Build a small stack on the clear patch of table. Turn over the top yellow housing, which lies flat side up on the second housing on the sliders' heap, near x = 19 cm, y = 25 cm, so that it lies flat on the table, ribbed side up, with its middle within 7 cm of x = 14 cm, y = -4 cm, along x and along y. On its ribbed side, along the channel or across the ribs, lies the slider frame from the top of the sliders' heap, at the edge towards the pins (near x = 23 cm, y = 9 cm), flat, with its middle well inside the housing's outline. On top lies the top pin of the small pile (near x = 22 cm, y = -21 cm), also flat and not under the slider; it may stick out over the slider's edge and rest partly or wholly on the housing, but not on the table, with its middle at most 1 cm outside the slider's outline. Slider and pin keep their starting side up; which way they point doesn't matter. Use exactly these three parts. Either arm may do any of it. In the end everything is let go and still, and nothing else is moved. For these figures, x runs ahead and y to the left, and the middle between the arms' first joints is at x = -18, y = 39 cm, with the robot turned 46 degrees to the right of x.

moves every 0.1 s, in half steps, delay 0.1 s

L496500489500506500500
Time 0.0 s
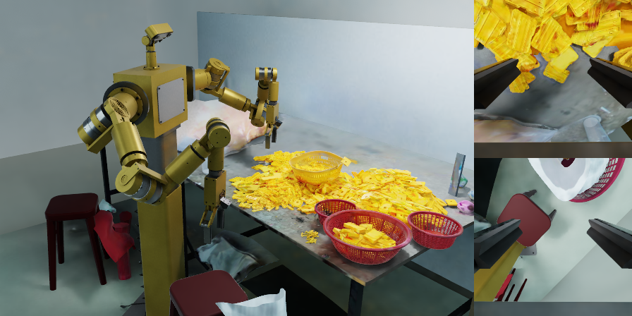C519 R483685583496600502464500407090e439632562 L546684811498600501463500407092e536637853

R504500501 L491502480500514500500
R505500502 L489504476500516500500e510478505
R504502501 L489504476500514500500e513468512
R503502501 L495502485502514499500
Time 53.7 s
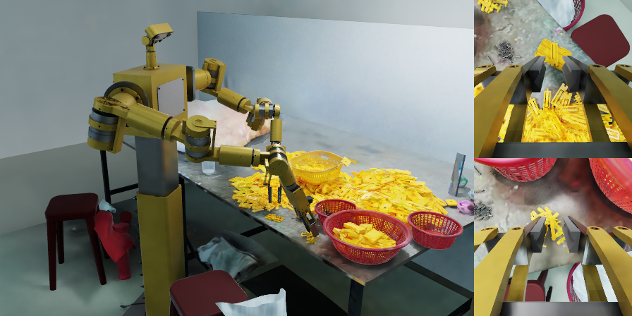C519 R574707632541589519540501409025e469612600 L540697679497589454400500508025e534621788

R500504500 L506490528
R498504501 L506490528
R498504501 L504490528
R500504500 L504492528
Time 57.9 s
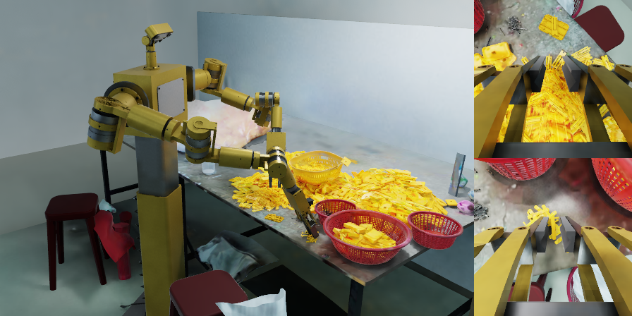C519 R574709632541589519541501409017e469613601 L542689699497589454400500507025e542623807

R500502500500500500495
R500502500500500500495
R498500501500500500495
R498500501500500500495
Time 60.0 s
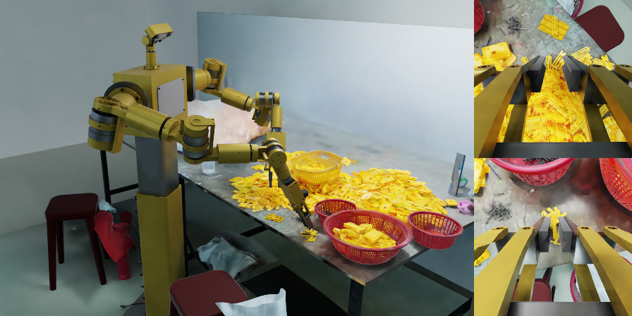C519 R569703638540590519541501409012e468612595 L542689699497589454400500507025e542623807

R485498523
R482498521
R482498520
R490498512
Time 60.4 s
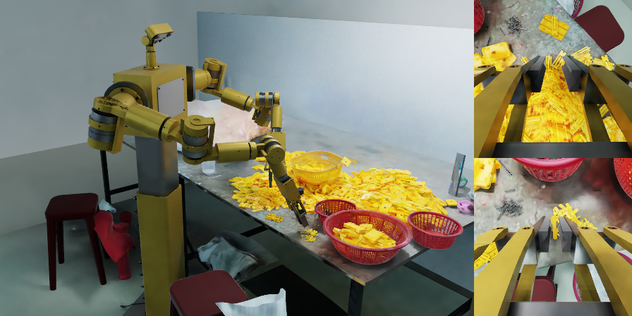C519 R565703643540590519541501409012e468612594 L542689699497589454400500507025e542623807

R490498512
R485498518499500503500
R482498521
R483498523
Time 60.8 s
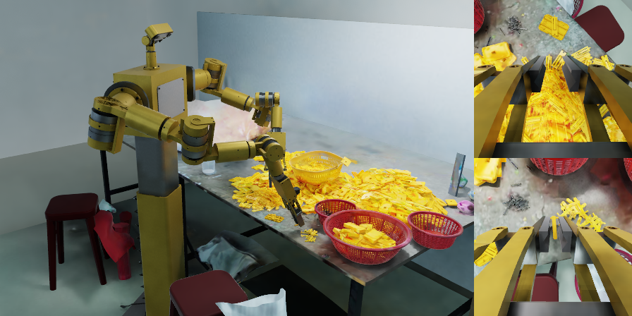C519 R562703646538591518540502409012e467612593 L542689699497589454400500507025e542623807

R482498521
R487498517
R488498515
R485498518
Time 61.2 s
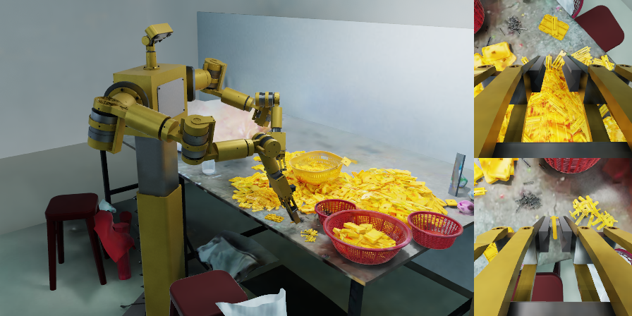C519 R559703650538591519541502409012e467612593 L542689699497589454400500507025e542623807

R482498521498500501500
R482498521e501508508
R486496524e500510506
R486500520
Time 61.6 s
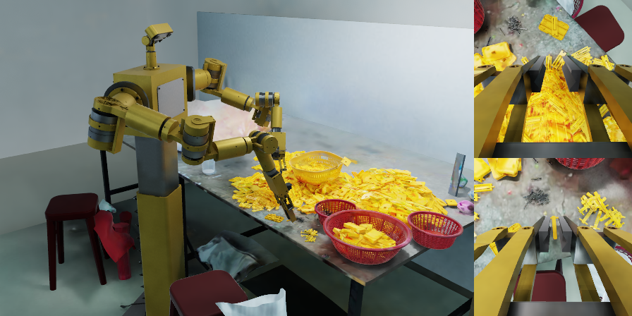C519 R555703654538591517540501408012e467612594 L542689699497589454400500507025e542623807

R485500518
R484498521499500503500
R482498521
R484498525
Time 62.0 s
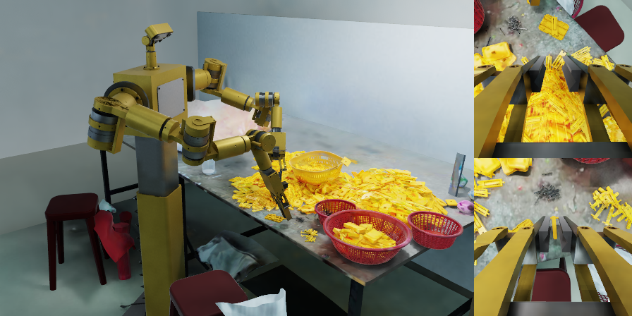C519 R551703658537592517540501408012e467613595 L542689699497589454400500507025e542623807

R483498523
R488498515
R490498514
R487498517
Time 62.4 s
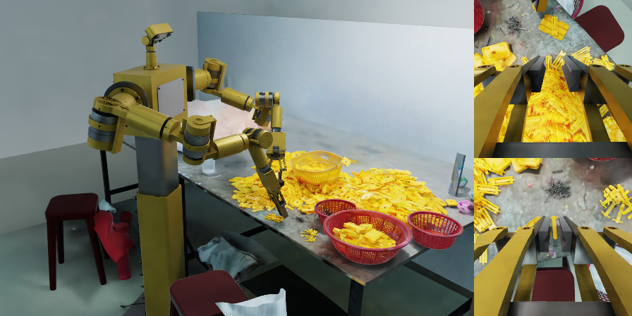C519 R548703662537592517540501408012e468613596 L542689699497589454400500507025e542623807

R487498517501498502500
R488498515
R491498516
R490498514
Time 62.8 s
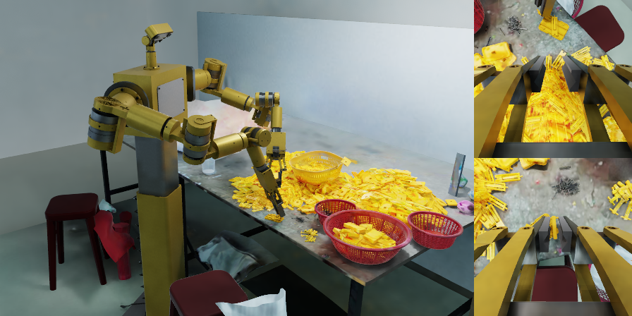C519 R546703665536592517540502409012e468613597 L542689699497589454400500507025e542623807

R491498512
R493500509
R493500511
R493500509498500501500
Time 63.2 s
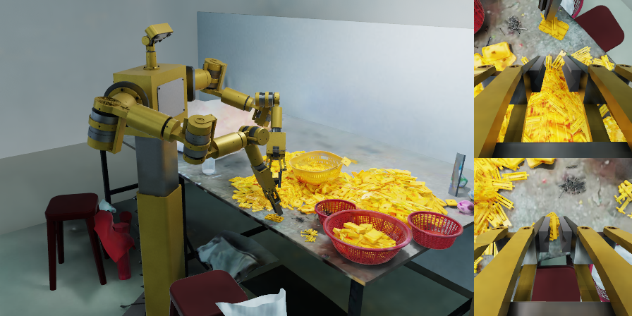C519 R544703667536592517541501409012e468613597 L542689699497589454400500507025e542623807

R495500508
R495500510
R496498508
R496500506
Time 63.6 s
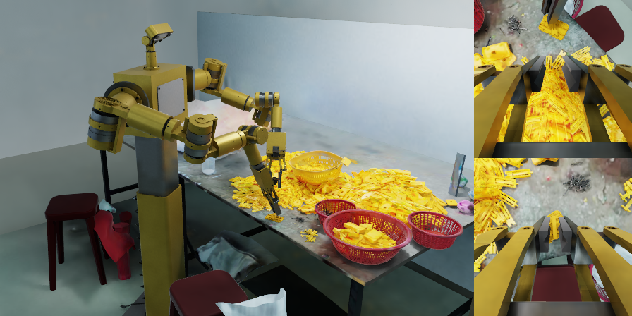C519 R543704669535592517540501409012e469613599 L542689699497589454400500507025e542623807

R496500506
R498500505
R499500503
R499498503
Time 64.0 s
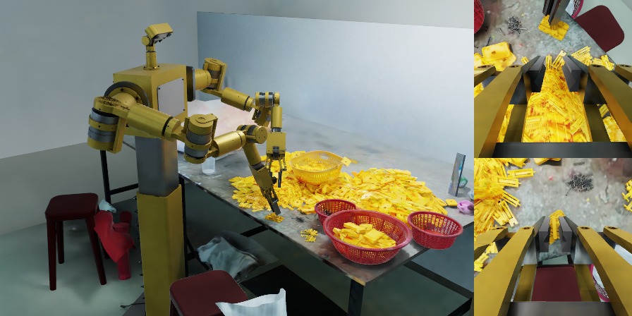C519 R542704669535592516540501409012e469613599 L542689699497589454400500507025e542623807

R499500503
R501502502
R501504502
R500504500
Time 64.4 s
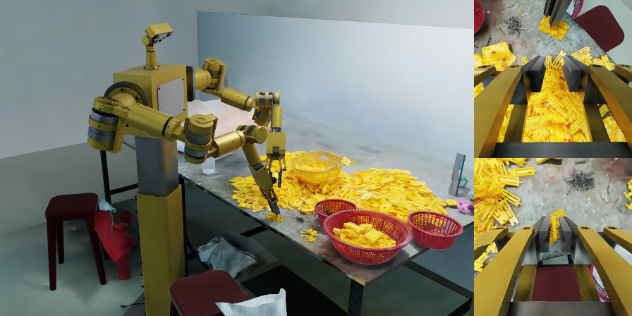C519 R542704670535592516541501409012e469613599 L542689699497589454400500507025e542623807

R500504500
hold
R500502500
R500504500
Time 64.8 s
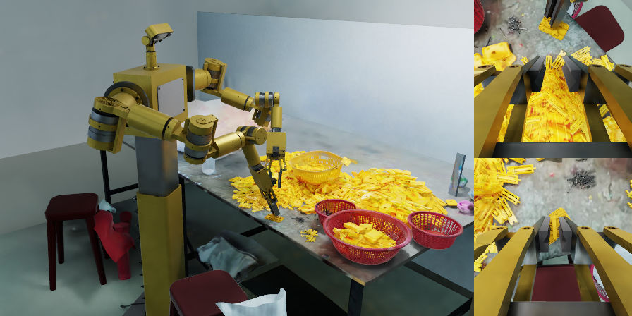C519 R541705670535592516541501409012e469614599 L542689699497589454400500507025e542623807

R500504500
hold
hold
hold
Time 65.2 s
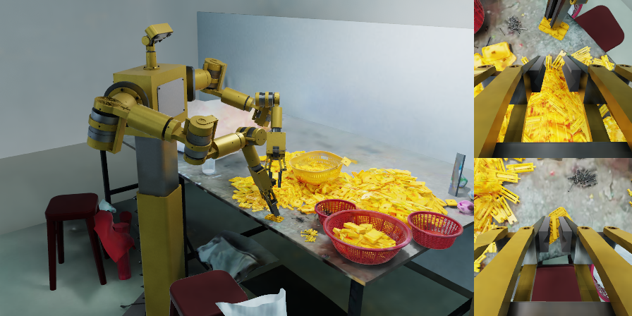C519 R541706670535592516541501409012e468614599 L542689699497589454400500507025e542623807

hold
R500502500
hold
R497504499
R497506499
R499506498
R498504501
R497504499
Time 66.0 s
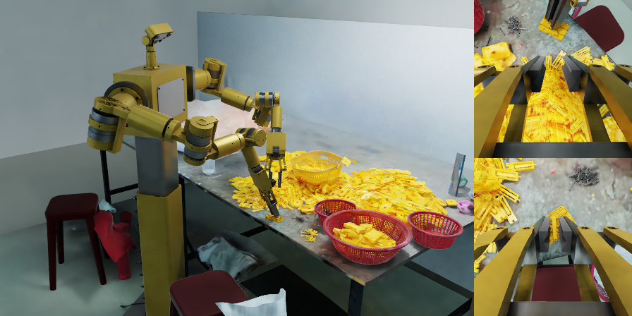C519 R541707670535592516541501409012e468615599 L542689699497589454400500507025e542623807

R497506499
R497506499
R499504498
R499502498500500500516
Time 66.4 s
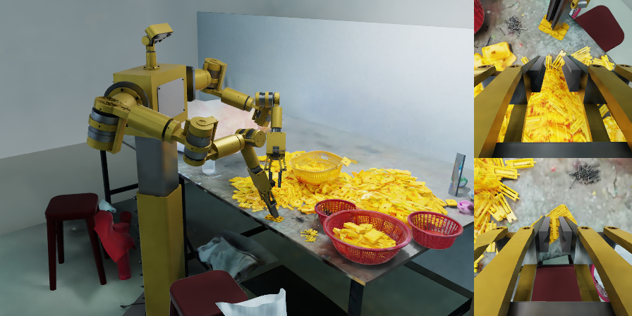C519 R541708670535592517541501409012e468615599 L542689699497589454400500507025e542623807

R500502500500500500516
R500502500500500500512
hold
hold
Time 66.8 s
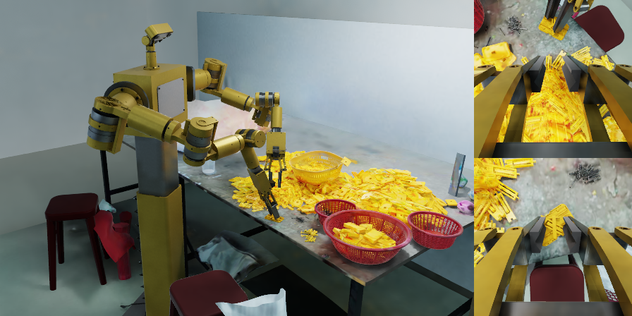C519 R541708670535592517541501409027e468615599 L542689699497589454400500507025e542623807

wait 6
R497488499
R495476498
R497472497
R494476496
